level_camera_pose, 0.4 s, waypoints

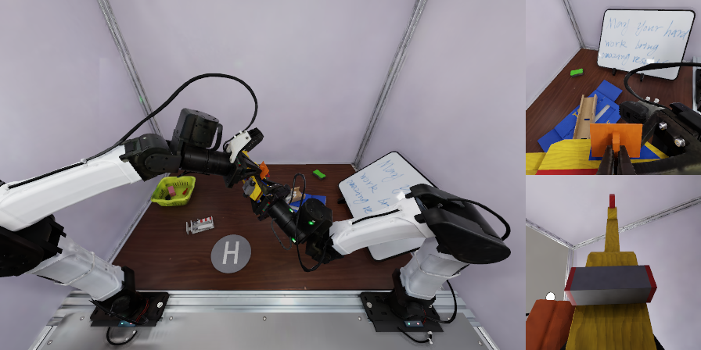R -25 341 383, -64 -29 71, -46 89 -5, 44. L -20 295 390, 80 47 37, 36 12 -93, 5. Camera 651, 0 63 78, 100 1 0
R494585346436471571454589495044 L495574347580547537536512407005

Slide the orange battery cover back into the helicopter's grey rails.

R494585346436471571454589495000 L492569348583537541538515409002
